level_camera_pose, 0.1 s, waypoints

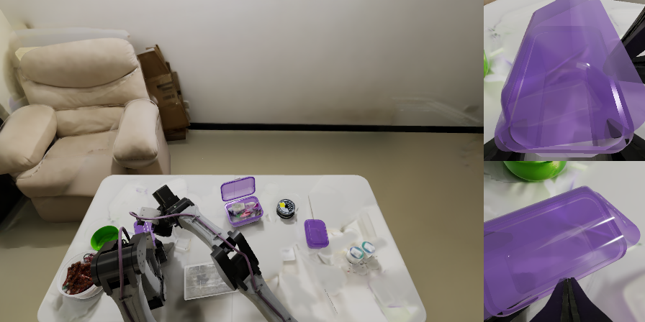R -329 856 451, -66 75 6, 0 -8 100, 0. L -348 888 402, -40 38 84, 90 0 43, 54. Camera 911, 0 73 68, 100 0 0
R418714363434575506500492600000 L413722350460538584590500543054

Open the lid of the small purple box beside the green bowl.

R416711363431572507503493600000 L413722350461538584591500542045
